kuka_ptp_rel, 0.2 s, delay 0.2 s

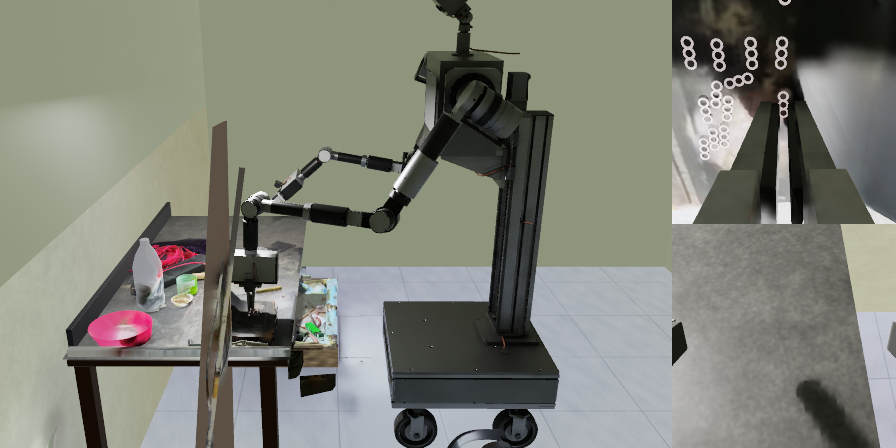R joints 111 -78 -88 -78 15 51 -6, 716 -412 73, 74 0 -67, 0 -100 0, 82. L joints -122 -88 111 -62 -13 89 -108, 695 379 28, 4 -2 -100, 100 1 4, 3. Torso joints 530. Base. Camera 440 2038 881, 1 -94 -34, -100 -1 0

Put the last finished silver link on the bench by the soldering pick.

L: PTP_REL {A1 0.03, A2 0.00, A3 0.00, A4 -0.16, A5 0.00, A6 0.40, A7 0.00}
L: GRIP(0.7)
